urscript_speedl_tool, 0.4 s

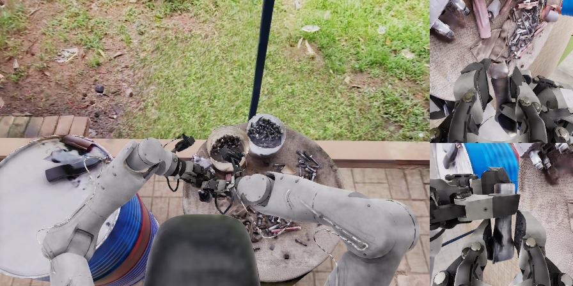R -34 984 351, -67 68 32, 71 70 -1, 29. L -36 992 382, 71 71 -2, 71 -71 -1, 24. Camera 1136, -1 89 46, 100 1 0

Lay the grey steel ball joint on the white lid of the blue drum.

speedl(in_tool([0.000, 0.000, -0.013, 0.00, 0.00, 0.00]), a=5) # right
rq_move(159) # right
speedl(in_tool([0.000, 0.000, 0.000, -0.01, 0.01, -0.01]), a=5) # left
rq_move(255) # left
